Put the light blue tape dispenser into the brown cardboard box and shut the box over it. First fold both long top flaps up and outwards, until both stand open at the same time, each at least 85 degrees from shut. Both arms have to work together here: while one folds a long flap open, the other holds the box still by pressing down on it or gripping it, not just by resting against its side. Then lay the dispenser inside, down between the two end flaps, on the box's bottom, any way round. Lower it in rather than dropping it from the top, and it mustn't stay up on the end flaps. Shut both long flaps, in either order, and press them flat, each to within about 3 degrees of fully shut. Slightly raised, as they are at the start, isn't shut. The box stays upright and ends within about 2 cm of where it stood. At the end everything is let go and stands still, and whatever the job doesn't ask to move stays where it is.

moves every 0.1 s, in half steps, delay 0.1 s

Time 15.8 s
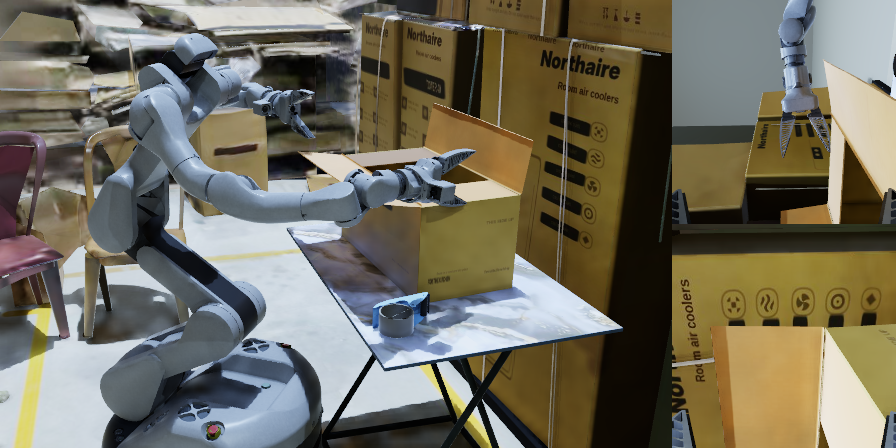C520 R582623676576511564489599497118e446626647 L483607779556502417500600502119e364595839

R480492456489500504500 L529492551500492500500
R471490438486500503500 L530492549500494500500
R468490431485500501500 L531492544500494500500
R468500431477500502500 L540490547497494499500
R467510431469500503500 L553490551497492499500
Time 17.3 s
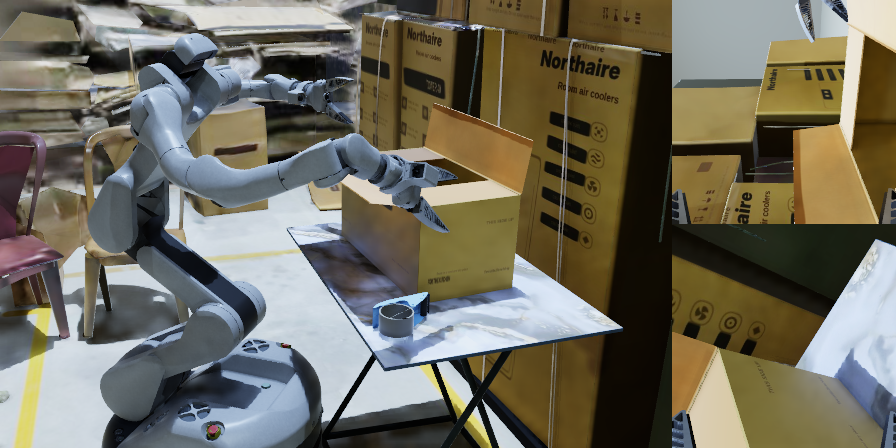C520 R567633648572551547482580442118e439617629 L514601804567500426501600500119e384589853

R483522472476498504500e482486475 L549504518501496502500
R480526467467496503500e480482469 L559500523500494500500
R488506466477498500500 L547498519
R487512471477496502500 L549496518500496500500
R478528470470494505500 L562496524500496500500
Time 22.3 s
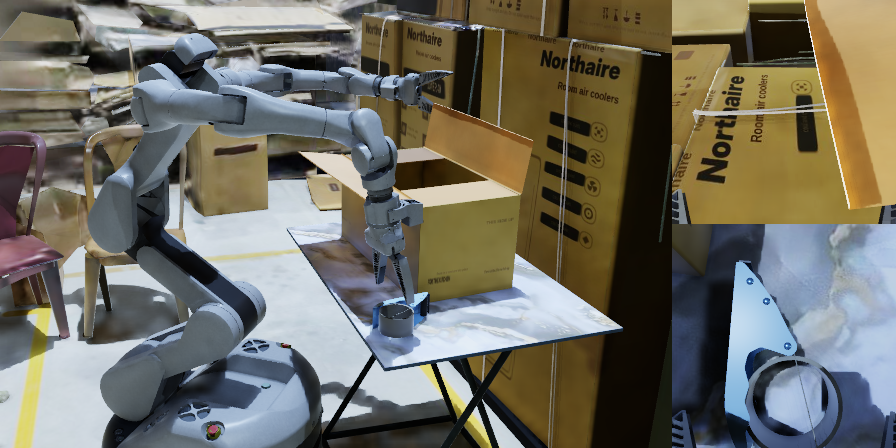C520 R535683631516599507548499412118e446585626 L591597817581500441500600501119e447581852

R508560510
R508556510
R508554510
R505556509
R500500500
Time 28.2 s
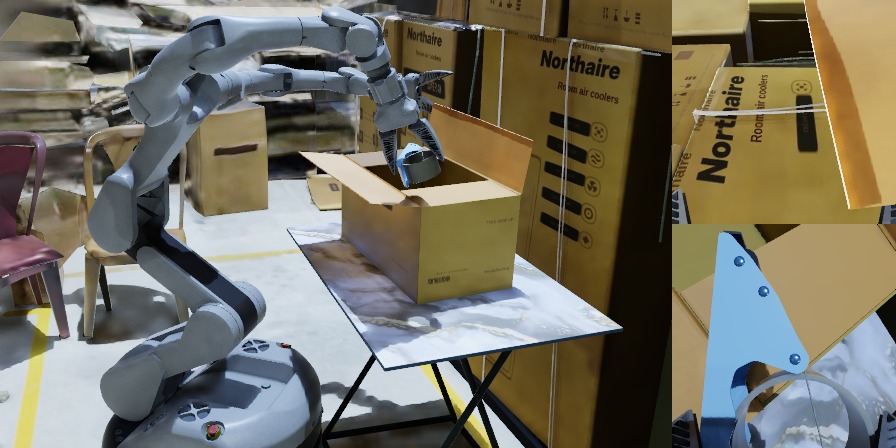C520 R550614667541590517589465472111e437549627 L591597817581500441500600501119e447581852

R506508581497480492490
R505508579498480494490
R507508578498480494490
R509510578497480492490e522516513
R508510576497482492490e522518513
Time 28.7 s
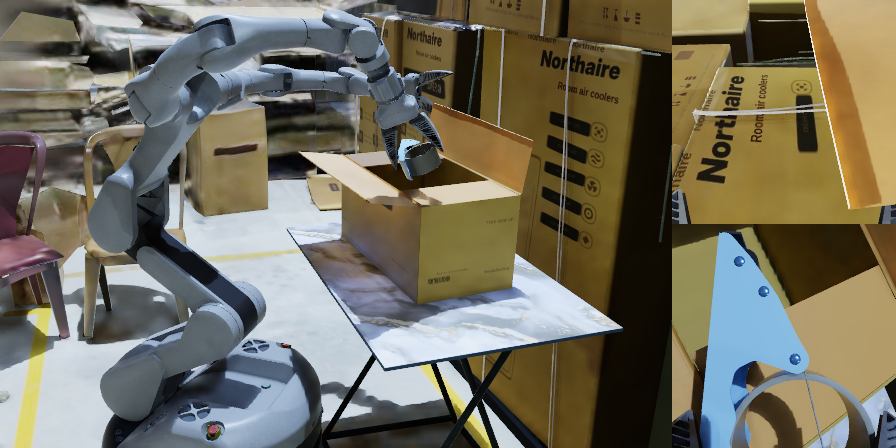C520 R552615685544587522590458488111e441549631 L591597817581500441500600501119e447581852

R506514575497482492490
R508512576497482492490
R507508578497482492490
R509510578497482492490
R509510578497480492490
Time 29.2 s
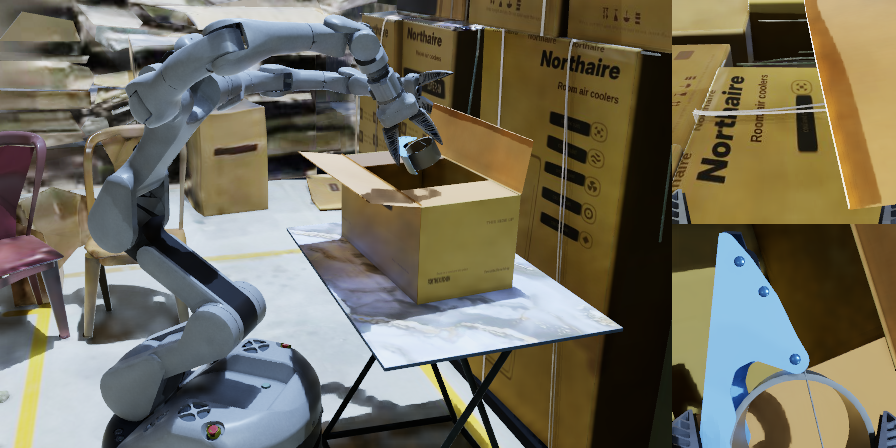C520 R554616703546585526588452502111e446552635 L591597817581500441500600501119e447581852

R508512576497480492490
R511520572498482494490e529528528
R513528572498484494490e533536533
R511538566497486499490
R513550559497488499490
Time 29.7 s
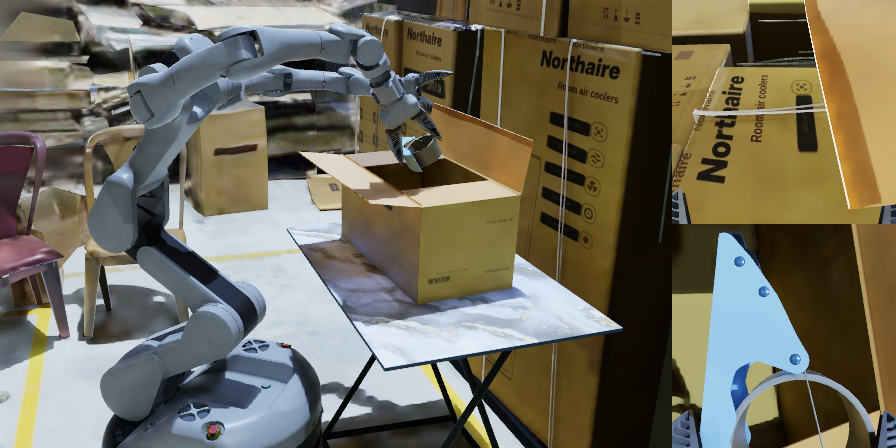C520 R557620720547583531583447517111e452556642 L591597817581500441500600501119e447581852

R517558551498488501490
R515562546499490503490
R514568533497494503490
R515574522498496505490
R515574518498498505490
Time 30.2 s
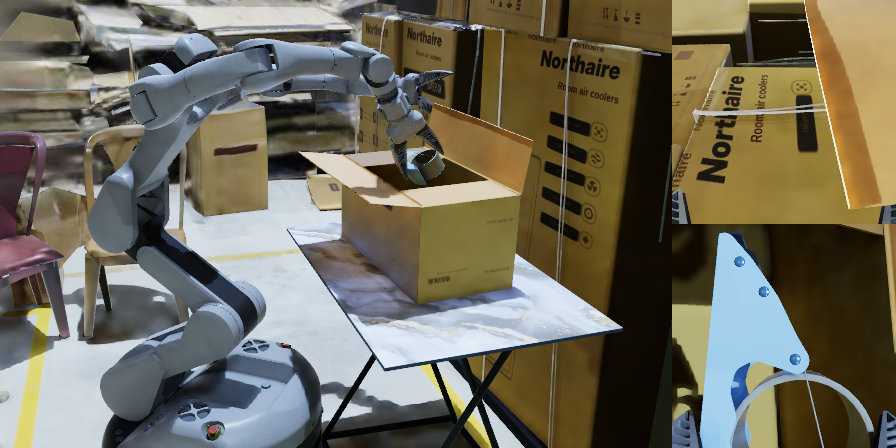C520 R561634730544584532582448524111e458564651 L591597817581500441500600501119e447581852

R512576515498498507490
R510578516498498507490e518562532
R509578514498500507490e516564532
R501580521499500509490
R496580525499500509490
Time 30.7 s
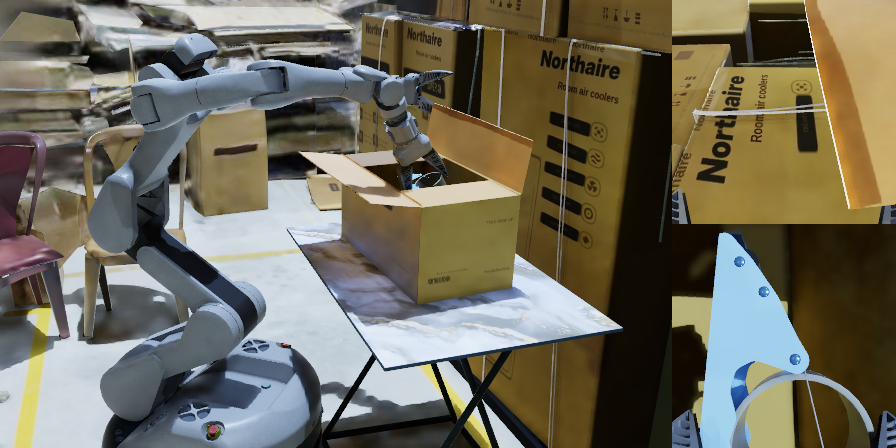C520 R565651733540587530584453526111e462576658 L591597817581500441500600501119e447581852

R494576525499500509490
R488574530499500509490
R481572537496498508490
R478568538496498508490
R476566540498498507490
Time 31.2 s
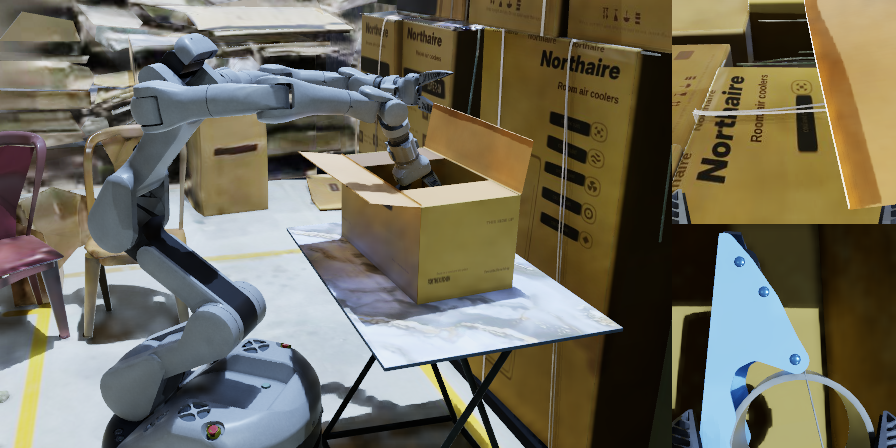C520 R563668739534590529587459527110e464586668 L591597817581500441500600501119e447581852

R474566539498500507490e496552542
R475562537498500507490e495550540
R479546525500502506490
R490540512
R496538506
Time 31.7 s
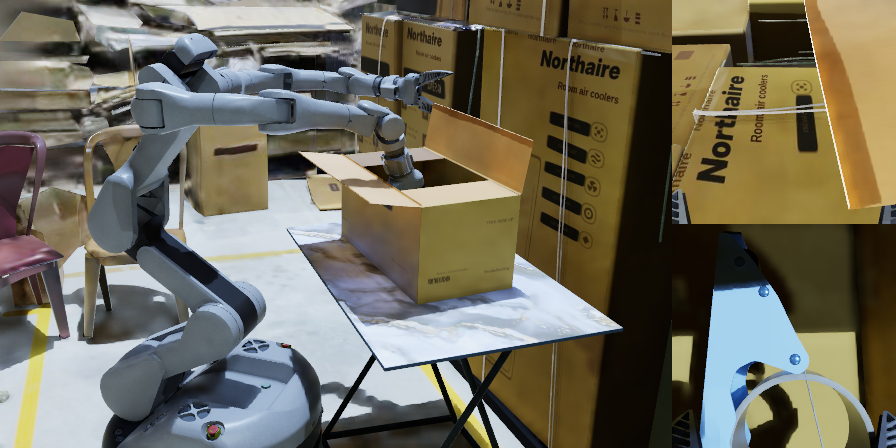C520 R559680747530591527589463528110e463595676 L591597817581500441500600501119e447581852

R498538505
R498532507e492530520
R498526505e493528517
R493526505
R494520502
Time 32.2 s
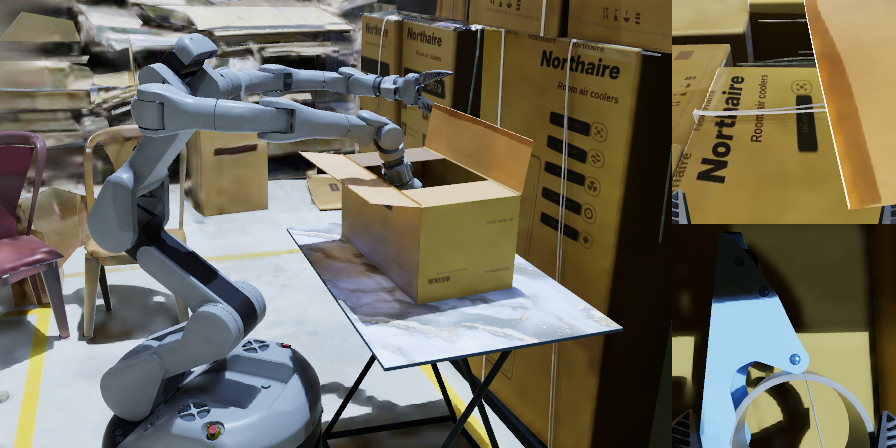C520 R559687747530591527589463528110e462601679 L591597817581500441500600501119e447581852

R497516503501500502490
R498514505e495514517
R497516503
R496516506
R497512503
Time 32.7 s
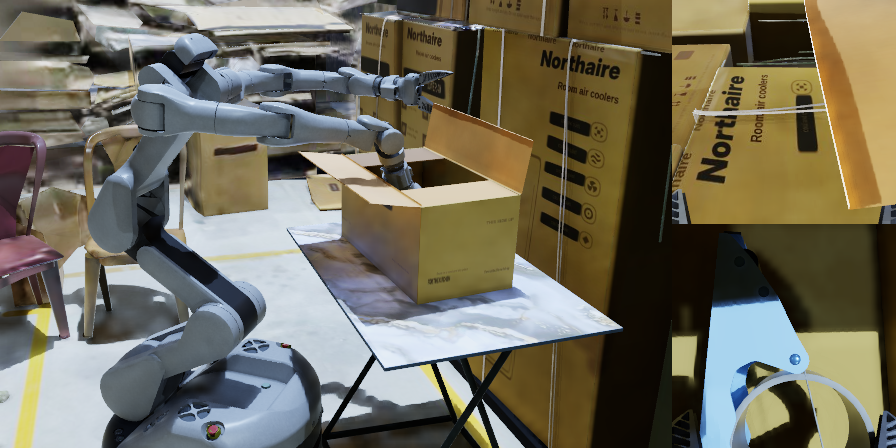C520 R559690748530592527589463527110e461603681 L591597817581500441500600501119e447581852

R497508503
R496504501
R498504501
R498504501
hold
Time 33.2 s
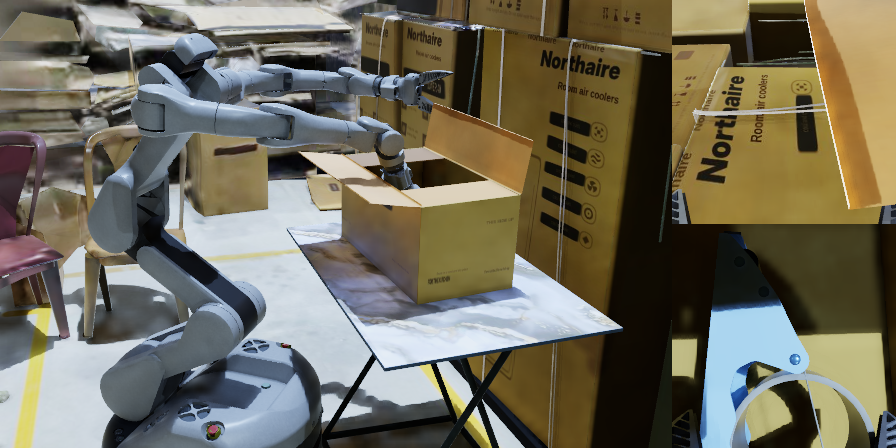C520 R559691748529592527589463527110e461604681 L591597817581500441500600501119e447581852

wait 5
R501502502
R500504500
R500504500
R500504500
R500506500
R500506500
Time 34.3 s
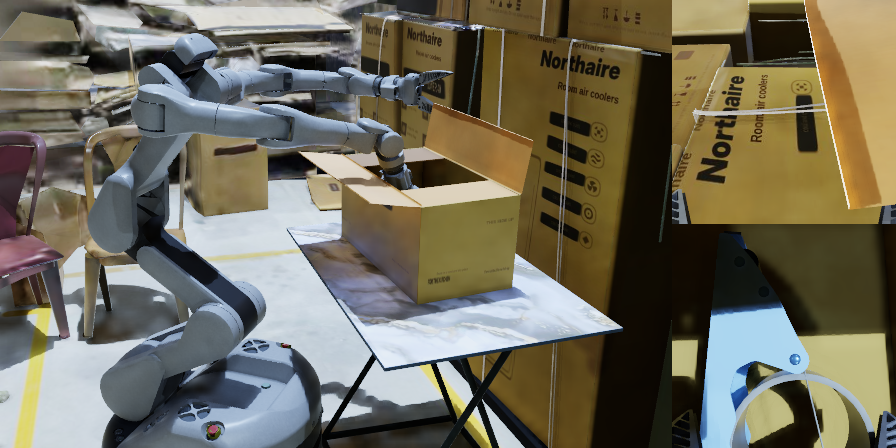C520 R558692748529592527589463527110e461605682 L591597817581500441500600501119e447581852

R500506500
R502506499e496512512
R501506497e496512512
R494510500
R496508499
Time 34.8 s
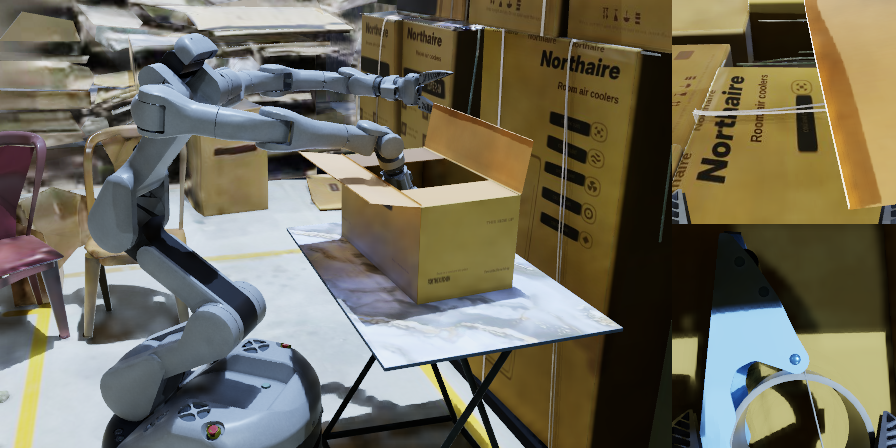C520 R559693748530591527589463527110e460607683 L591597817581500441500600501119e447581852

R498506501
R500506500
R498506501
R498506501
R500506500
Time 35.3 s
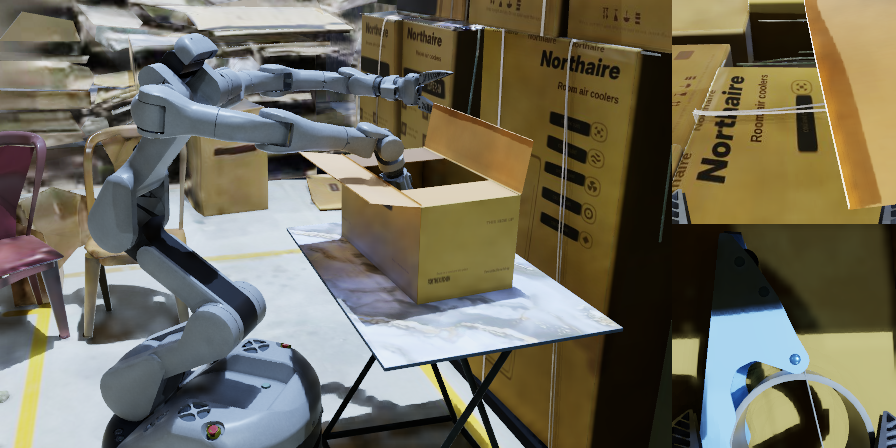C520 R558694748529592527589463527110e460607683 L591597817581500441500600501119e447581852

R500506500
R500506500
R500500500
hold
hold
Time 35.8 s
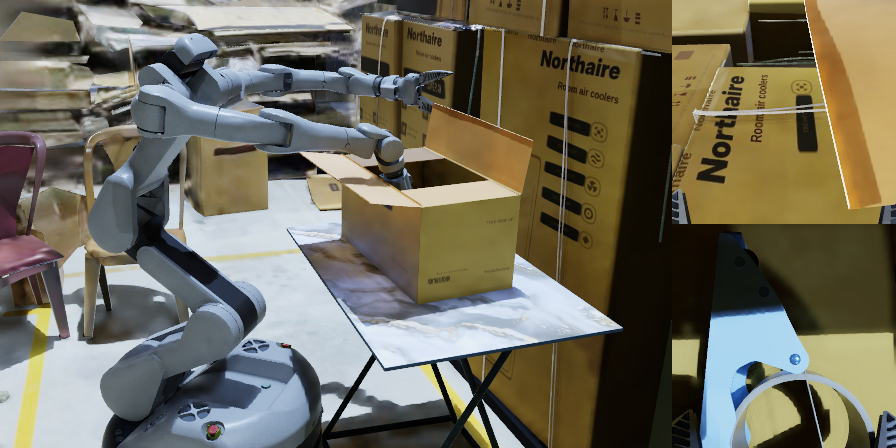C520 R559695748530592527589463527110e460608684 L591597817581500441500600501119e447581852

hold
R500500500500500500514
R500500500500500500511
R500500500500500500510
hold
hold
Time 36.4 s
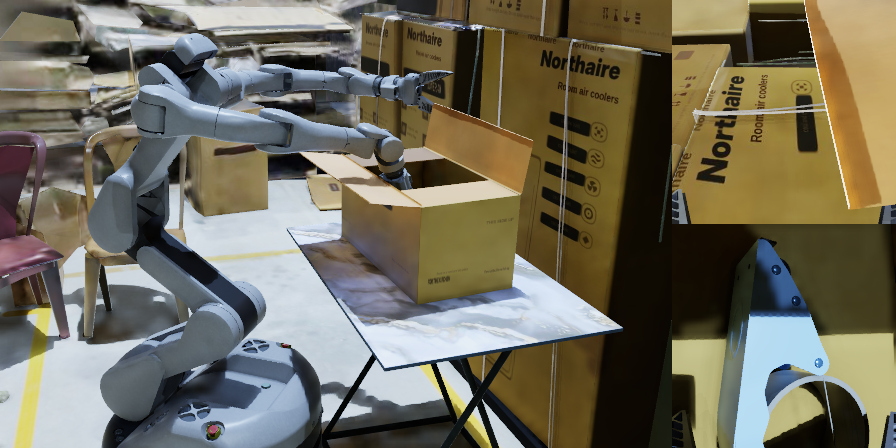C520 R559695748530592527589463527119e460608684 L591597817581500441500600501119e447581852

hold
hold
R504472499
R509444497
R514412493
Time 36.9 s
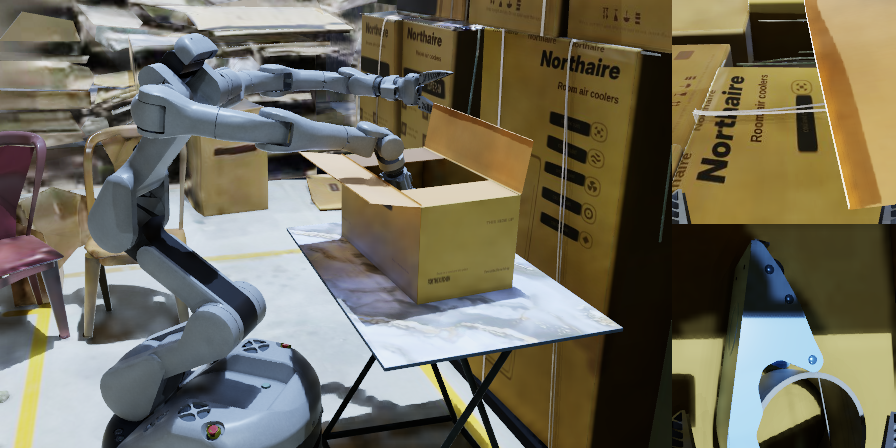C520 R559692748529592527589463528119e460606683 L591597817581500441500600501119e447581852

R516398490501500497500
R515390488502502495500e514452457
R514390484504502492500
R513394478501500491500
R514392474502500493500
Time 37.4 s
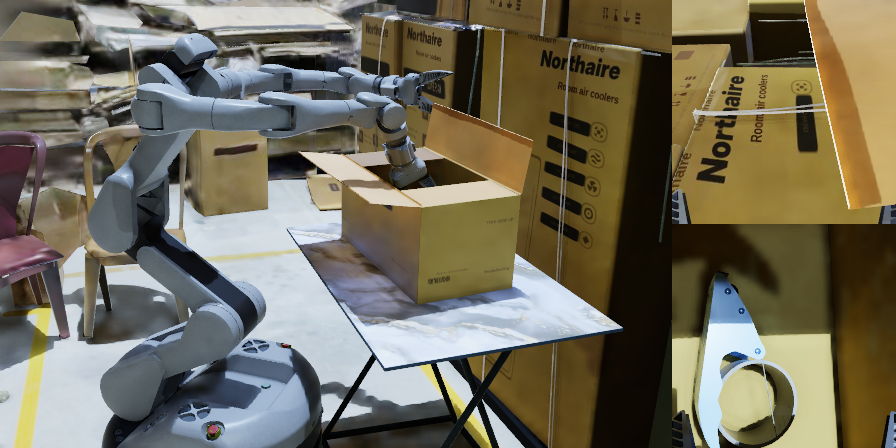C520 R561668746532590529588460527119e463595675 L591597817581500441500600501119e447581852

R511390479504502492500
R511392479504502492500
R508392482504500492500
R508390482504500492500
R508390482504500492500
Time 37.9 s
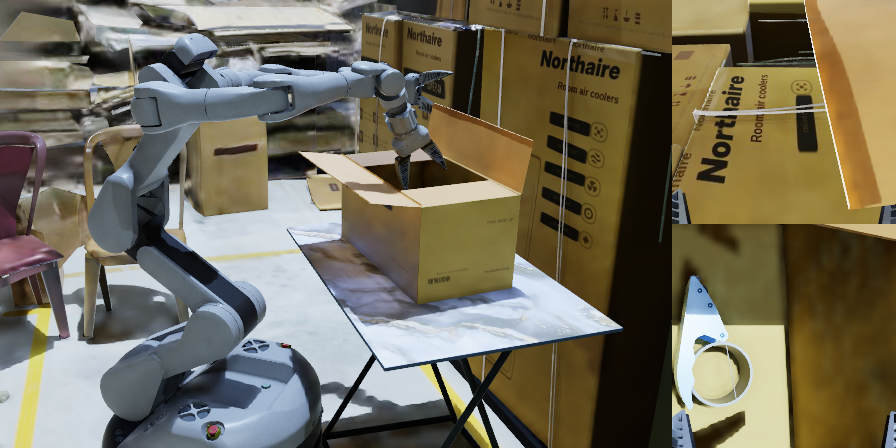C520 R564643742538587531585454526119e464584667 L591597817581500441500600501119e447581852

R510392481503502490500
R505432490
R499472496
R496494501
R496496501
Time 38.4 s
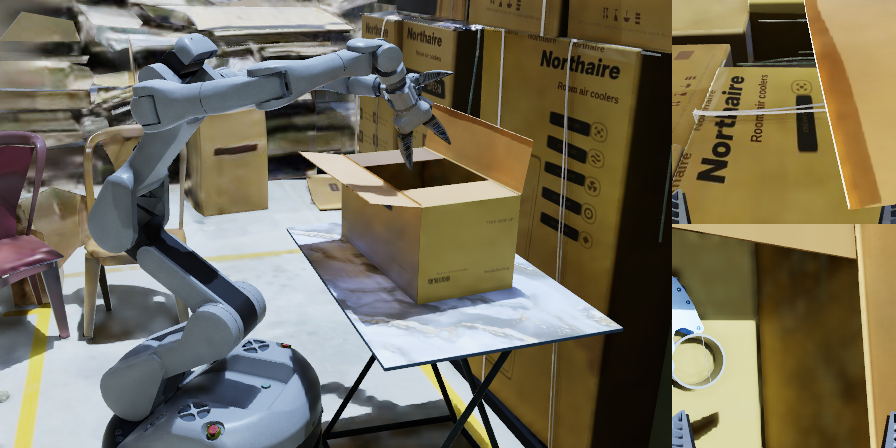C520 R566627739543585532582449525119e463576664 L591597817581500441500600501119e447581852

R496496501
R496496501
R499496503
hold
hold
hold
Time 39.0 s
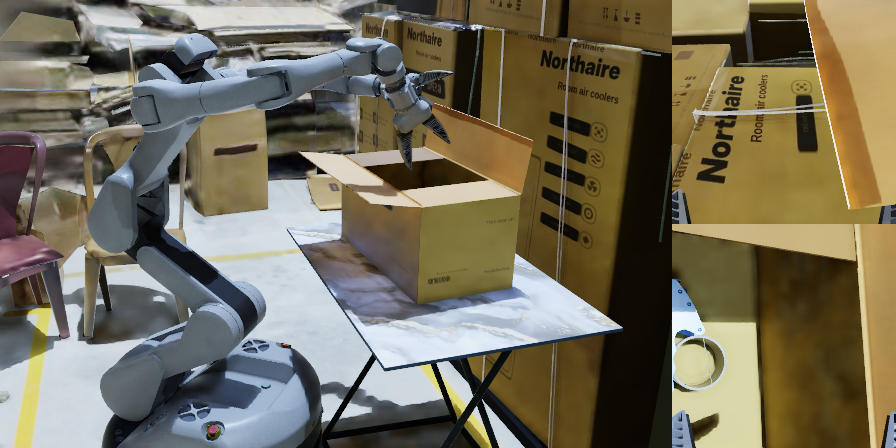C520 R565627739542585532583449525119e463576662 L591597817581500441500600501119e446581852

hold
R486478490503506497500 L477498489501504504500
R470458483506512494500 L454496478502508506500
R465444474507516491500 L435498475502510506500
R464442471507516491500 L430504472502510506500
R469452473506514494500 L441504477501508504500
R471450472508514493500 L442512481501508502500
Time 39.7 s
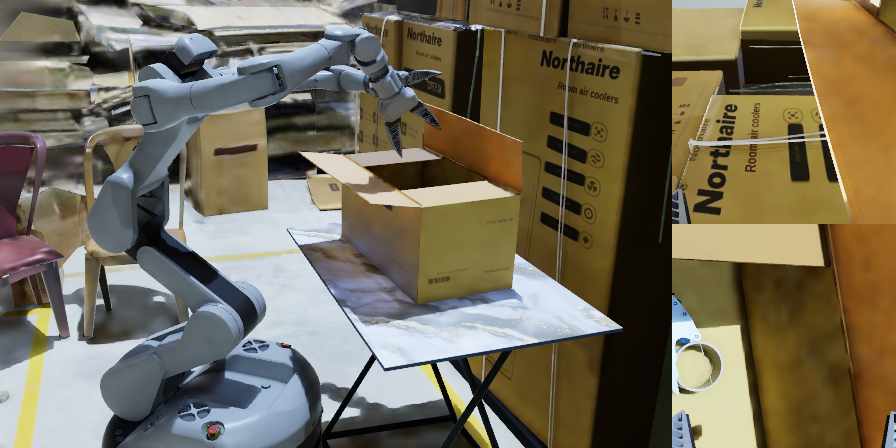C520 R558616735550581532582444513119e460572652 L579597811577505436496600504119e437584856

R469444473509516490500 L437518480500508500500
R473450474507516491500 L442520481501508502500e457530511
R475452473510516492500 L447530483501508502500e462532507
R473444472512516491500 L446532481499508498500
R477454472510516492500 L453534483499506498500
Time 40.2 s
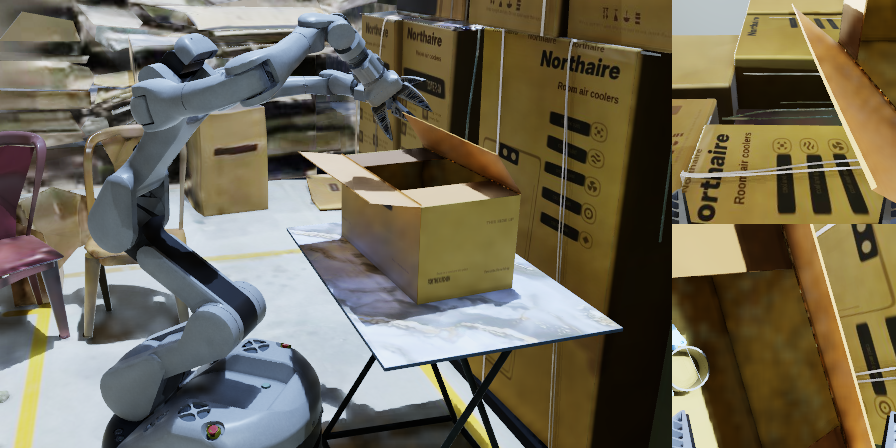C520 R550602730560574531578438497119e457569644 L566603806572506431495600504119e427589858

R477456472510516492500 L458540485500506500500
R475450473512518491500 L461550486500508500500
R478456474511516494500e491488486 L465546487500508500500
R478458474511516494500e486476484 L476544492503506501500
R480440469511518490500 L480550492505506502500
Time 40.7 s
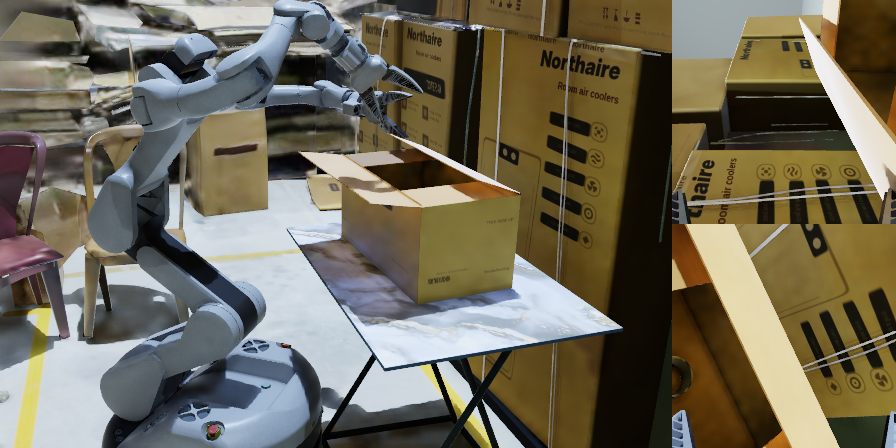C520 R544590724568567530573435480119e454567640 L557614802568507427496600505119e423594859

R483442470509516490500 L485546495503506503500
R496456476505510492500 L493530498
R505476485500504494500 L497522499
R503498497e483474489 L500518500
Re479470489 L499516503
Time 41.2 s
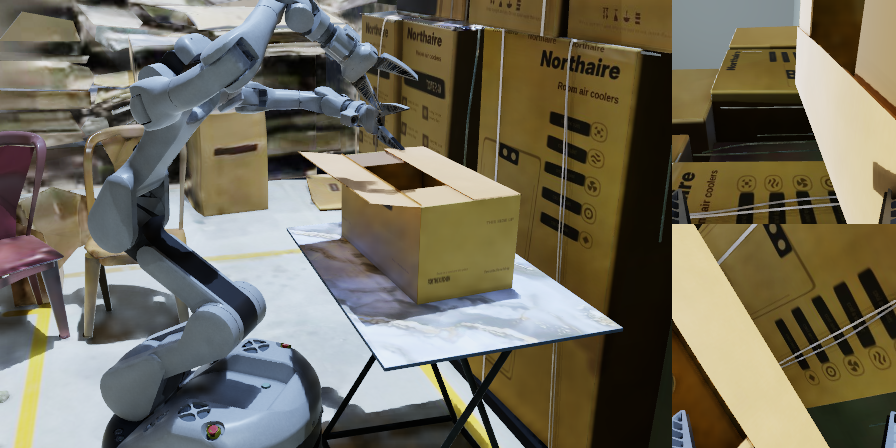C520 R541582720573563527568433471119e449558636 L554623801565509425494600507119e424596858

R505484496 L499512503e504492501
R505490496 L498512501e503488501
R505500496 L498500501
Re477468489 L499488503
Re472460489 L471482508500502500500
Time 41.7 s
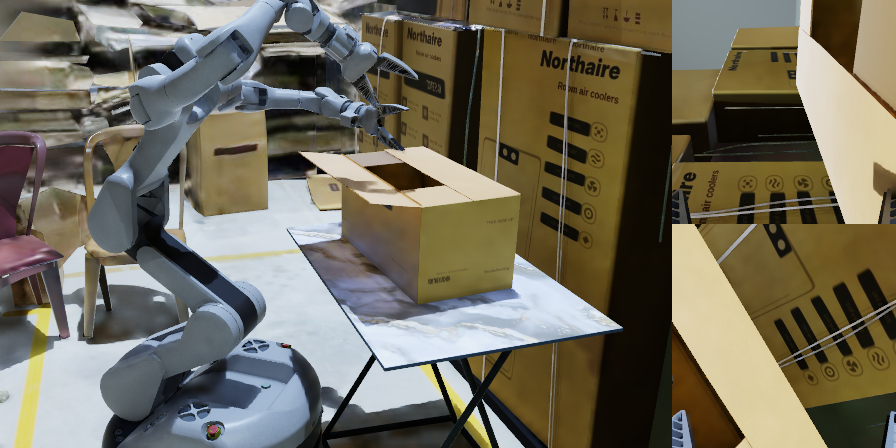C520 R541582720573563527568433472119e447554635 L554623801566509425495600507119e424595859

R504478499 L443482514497502497500
L455494512
R500504500 L454498515497502499500
R500504500e472464493 L440490517497502497500
R498504501e469458492 L430488519497502497500
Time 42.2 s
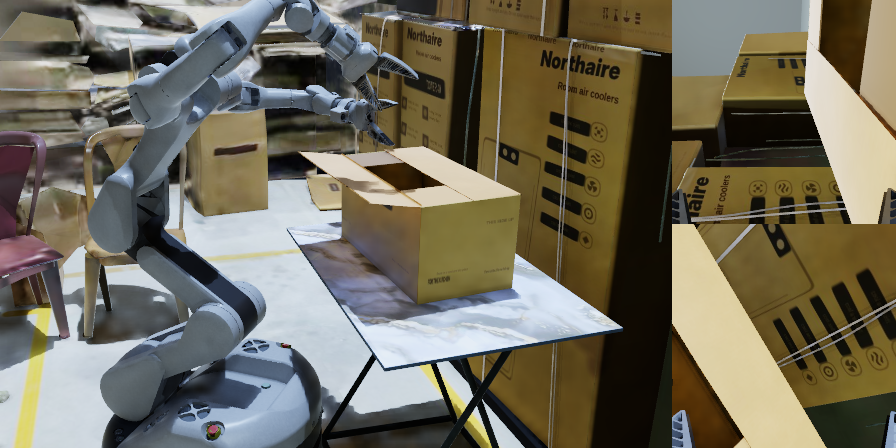C520 R541582720573562527568432472119e444550634 L544619804565506424497600505119e416596859

R503480501 L427492516497502497500e446494498
L424494513495504498500e445492496
R499506498 L425500510
R499506498e477472496 L426502501498502501500
Re475470496 L423506492499504498500
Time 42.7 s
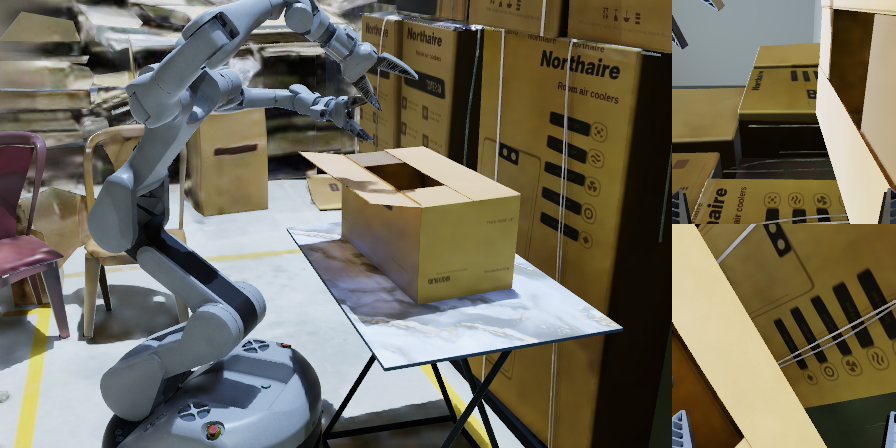C520 R541582720573562527568432471119e441546633 L527616807563501422499600501119e403596858

R501486502 L426510491
L431508485497502499500e444496486
R499506498 L428512477498504501500e443490484
R499506498 L432518478
Re483480500 L432516478
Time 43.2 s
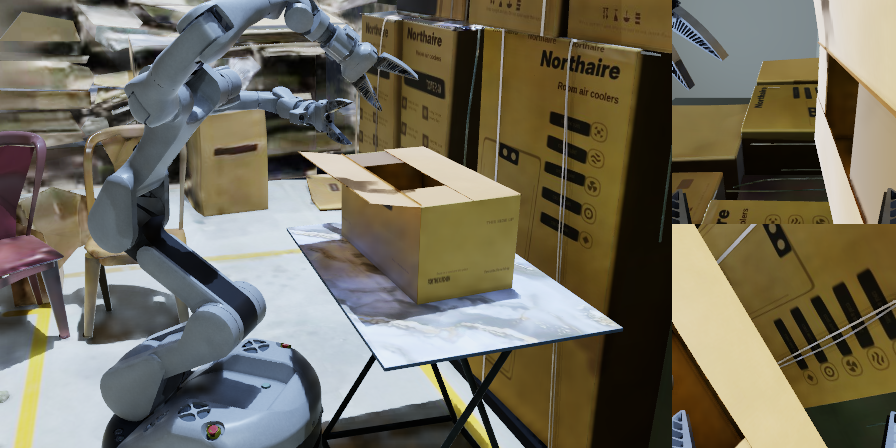C520 R541581720574562527567432471119e439543633 L509618803561500420500600500119e389597855

Re483478500 L430516477500502500500
R501490502 L430516477500504500500e449494476
L432514476e453488475
L429516475500504500500
L432514476
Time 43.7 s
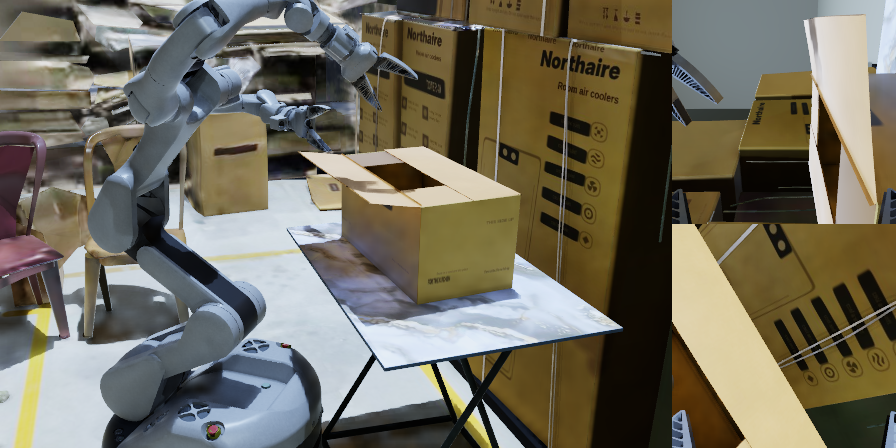C520 R541581720574562527567432471119e437540633 L493622797558500419500600500119e376597848

L436512470500504500500e453486470
L438514463e454480468
Re489488500 L445514465
Re489486500 L484508455
R501492502 L514504440e503460509
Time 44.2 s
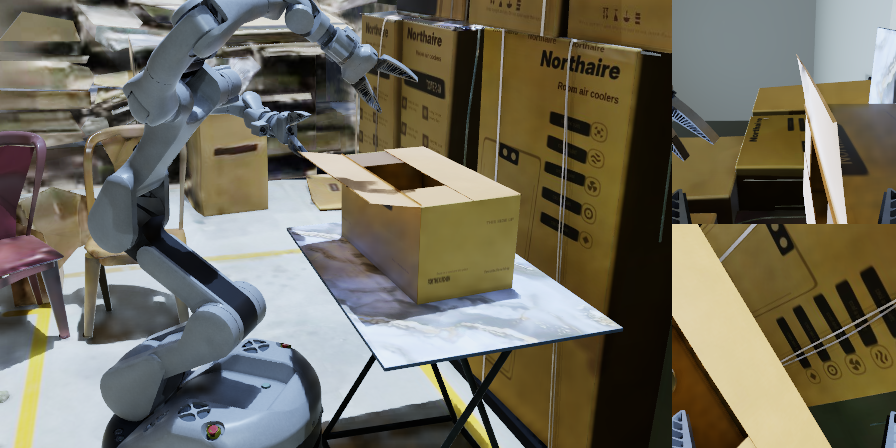C520 R541582720574562527568432471119e436539633 L479626788556501417500600500119e366595841

L528500437500502500500e517448524
L522474456504502501500
L520444474505502502500
L515444484506502504500e517410513
L519448493e524414513
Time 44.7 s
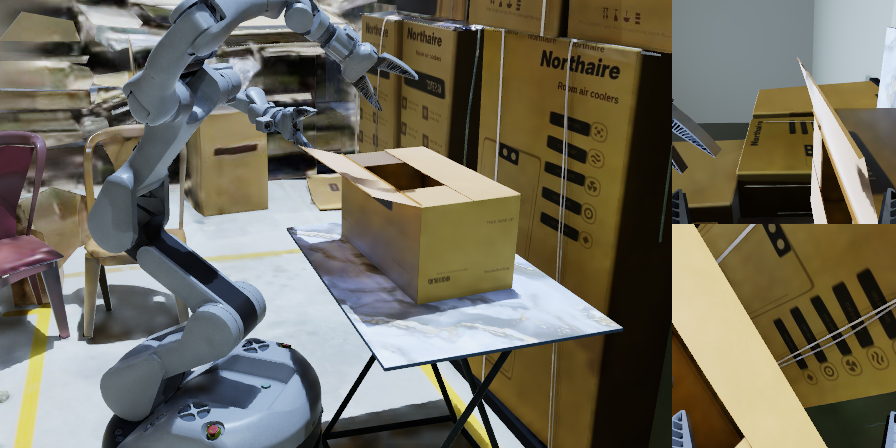C520 R541581720574562527567432471119e435539633 L485619778556502417500600502119e368582844

L527444503501498504500
L530440506
L538450512501498502500
L549456516501496502500
L552460520
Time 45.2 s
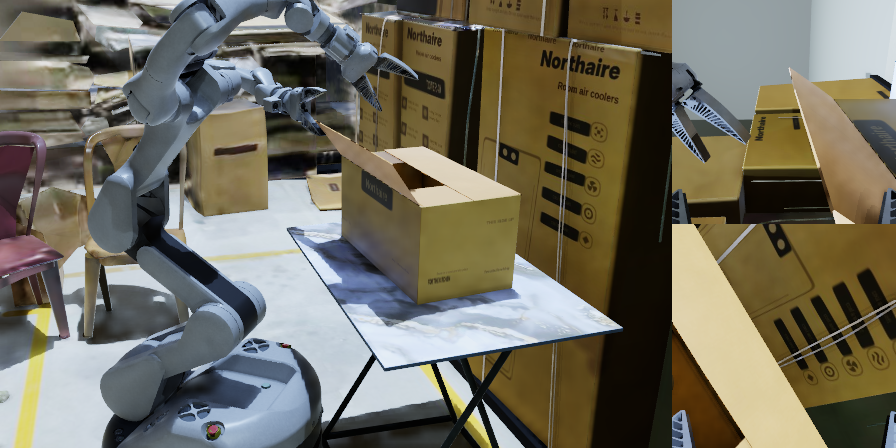C520 R541581720574562527567432471119e435538633 L492604779557503418498600503119e375566847

L557470522503496501500
L565480525
L565484525500496500500
L567494527
L571504525500496500500
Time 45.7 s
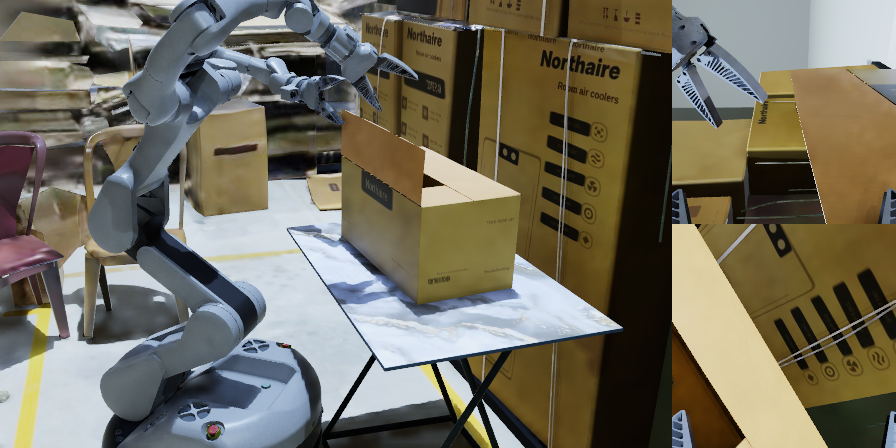C520 R541581720574562527568432471119e435538633 L507597785559504420498600503119e387559851

L571510525
L566520523500496500500
Re494492500 L566530523e550530520
Re494492500 L561532521500496500500e547534519
R501496502 L553542517
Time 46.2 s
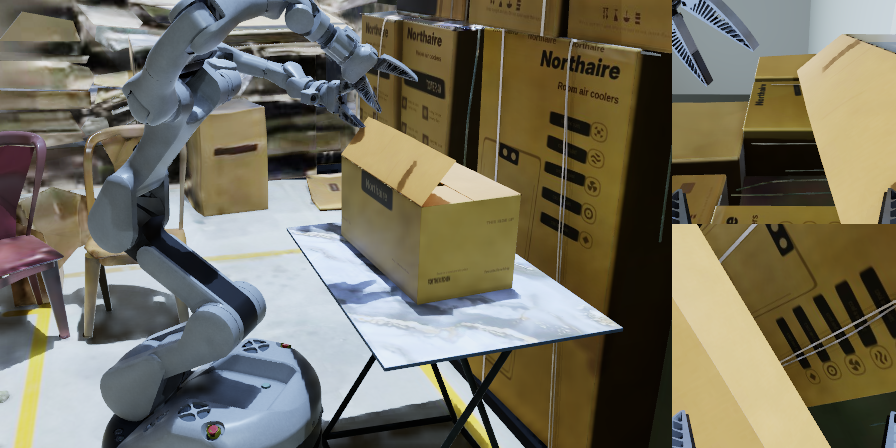C520 R541582720573562527568432471119e435538633 L523602791562504422497600503119e400563856

L549554516502496499500
L545552513
L538554510505496502500
L532562505508494505500
L520554503508496504500
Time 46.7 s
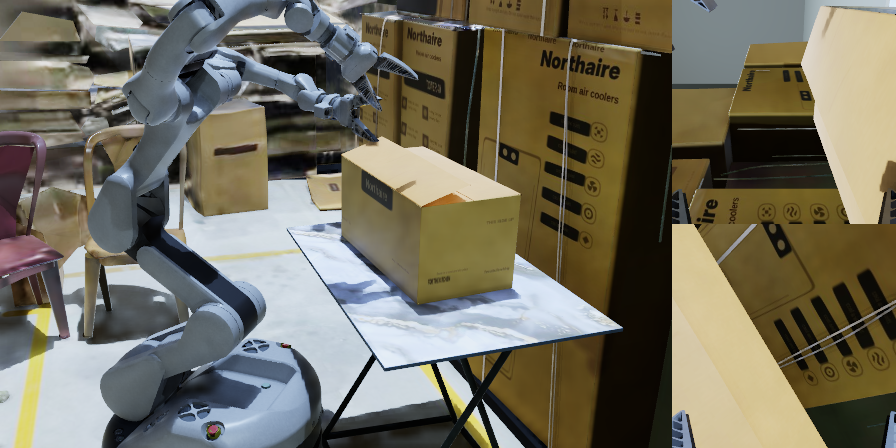C520 R541581720574562527568432471119e434538633 L534615794564506424496600505119e410569859

L509538501
L505526502
L503520503
L503516503
L503512501
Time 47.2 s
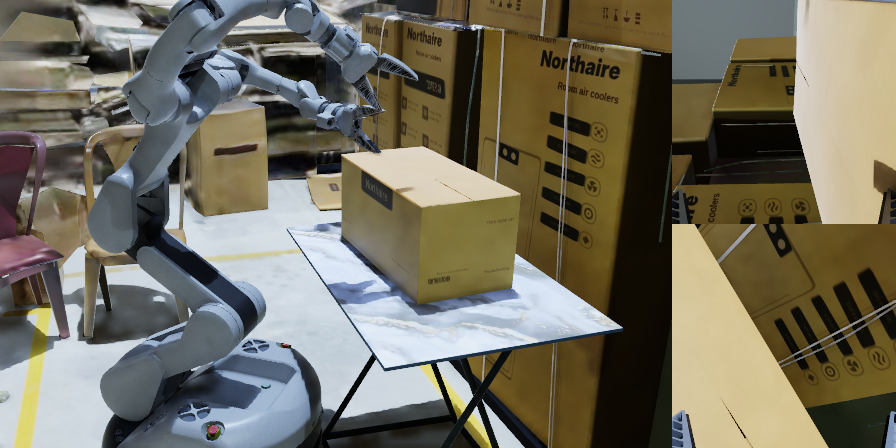C520 R541581720574562527568432471119e434538633 L535623794565508424495600507119e413571859

L501510502
L501498502
L501488502
L495462508503498503500
L490446512
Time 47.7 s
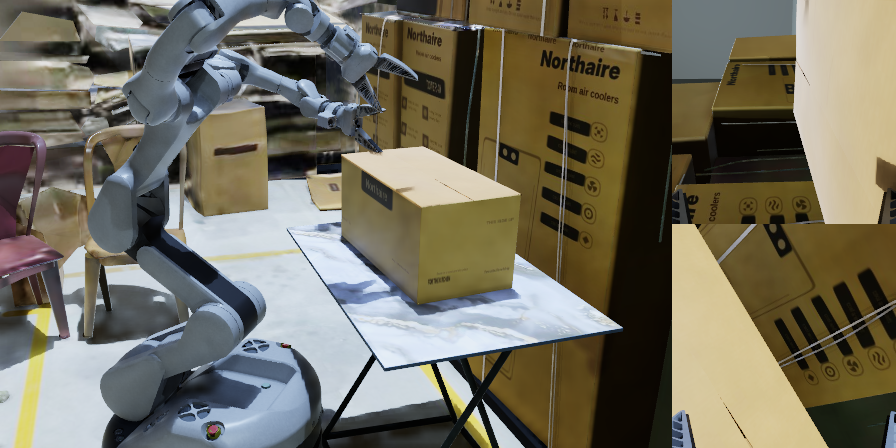C520 R541581720574562527568432471119e434538633 L536621794565509425495600508118e412571859

L487462511501500504500
L488472509
L490470508503500503500
L492470507
L493478505501502504500
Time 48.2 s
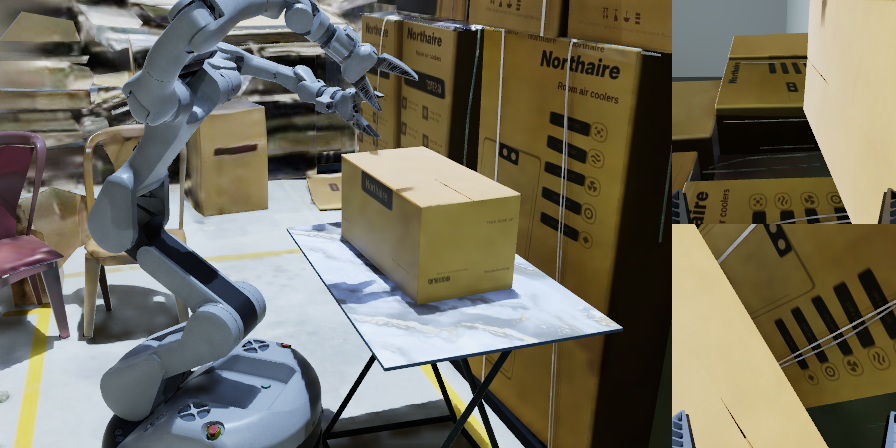C520 R541581720574562527568432471119e434538633 L534611797566512426493599510118e408565858

L492482503
L496486506e491500499
L498488505e489502500
L498484505
L498484505502498499500
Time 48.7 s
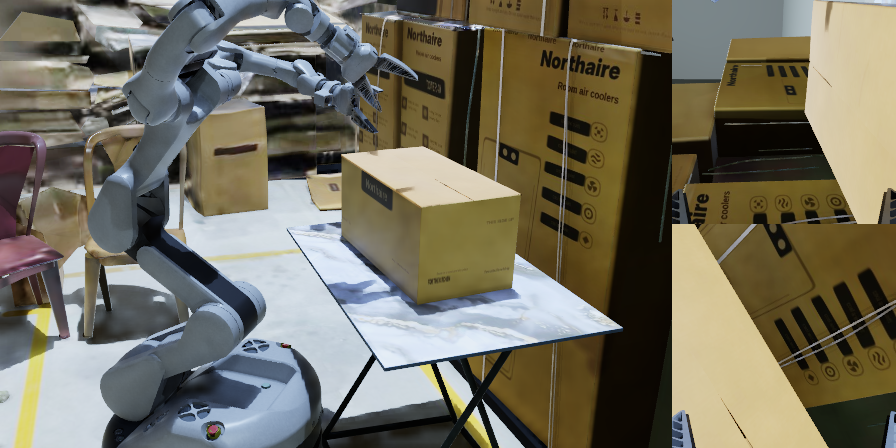C520 R541581720574562527568432471119e434538633 L533607797565514425491599510118e407563858

L498486505
L499488503
L499492503
hold
hold
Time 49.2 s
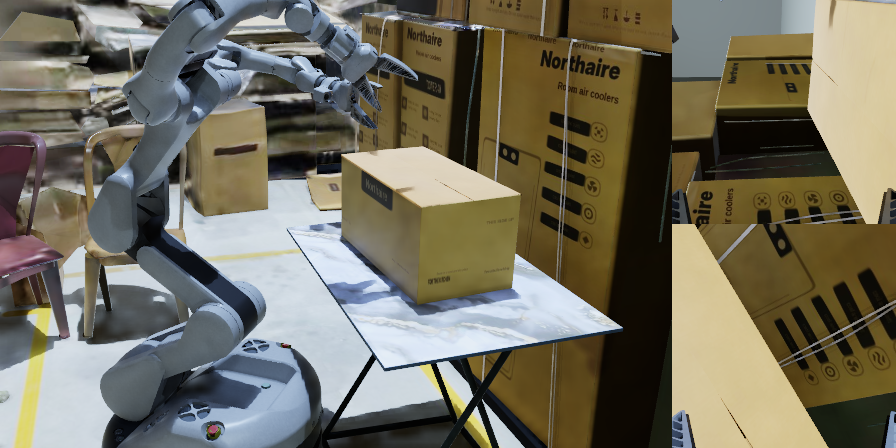C520 R541581720574562527568432471119e434538633 L533605798565514426491599511118e405562857

hold
hold
hold
hold
hold
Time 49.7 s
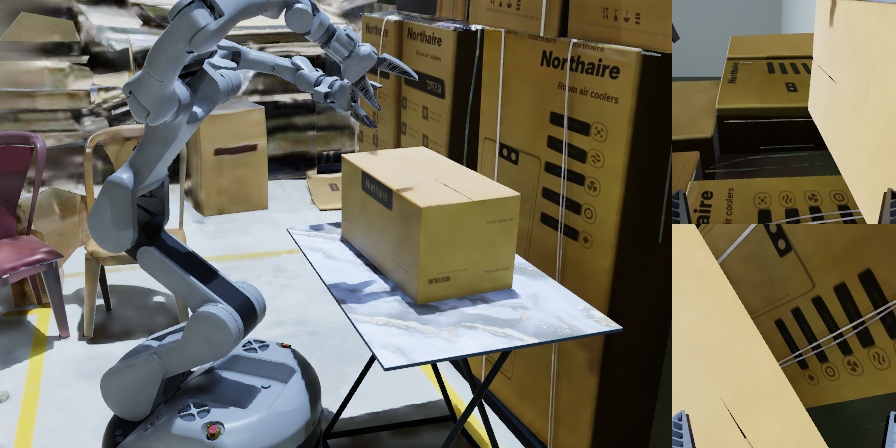C520 R541581720574562527568432471119e434538633 L533605798565514426491599511118e405562857

hold
hold
hold
hold
hold
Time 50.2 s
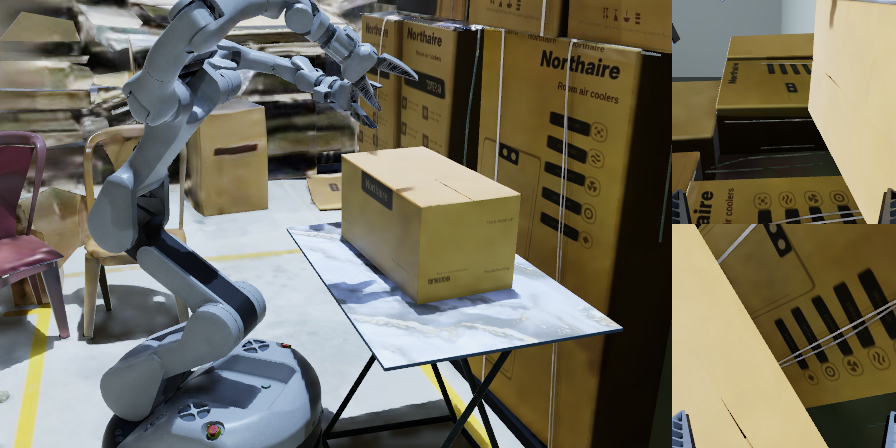C520 R541581720574562527568432471119e434538633 L532605798565514426491599511118e405562857

hold
hold
hold
hold
hold
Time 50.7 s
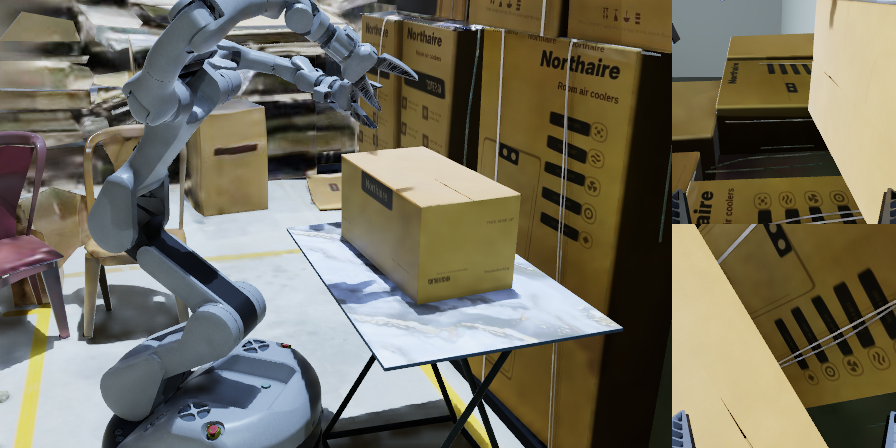C520 R541581720574562527568432471119e434538633 L532605798565514426491599511118e405562857

done
